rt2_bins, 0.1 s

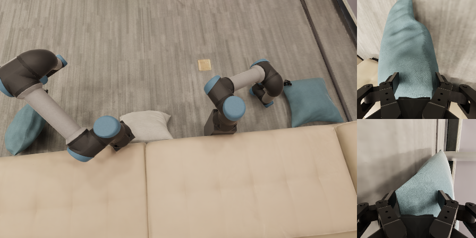R 310 -1024 74, -13 -90 -40, -6 -40 91, 68. L 383 923 301, -50 40 -77, -10 -91 -40, 59. Camera -294 10 1534, 30 -5 -95, -15 -99 0

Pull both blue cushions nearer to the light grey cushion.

0 128 133 129 128 128 131 164 128 124 125 131 127 128 198
